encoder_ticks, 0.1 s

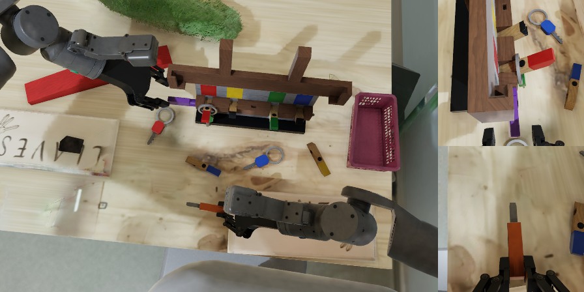R joints 47 47 -95 -118 35 24 10, 221 61 61, 4 76 -64, 100 -1 5, 14. L joints -63 67 79 -88 -40 7 -63, 414 209 129, 4 -71 -71, -100 -6 0, 37. Camera 130 53 841, 27 5 -96, 17 -99 0
2579,2583,970,701,2449,2321,2157,14,1335,2810,2949,1048,1597,2123,1336,37

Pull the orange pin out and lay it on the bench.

2525,2563,957,737,2441,2262,2121,0,1335,2810,2949,1048,1597,2123,1336,36
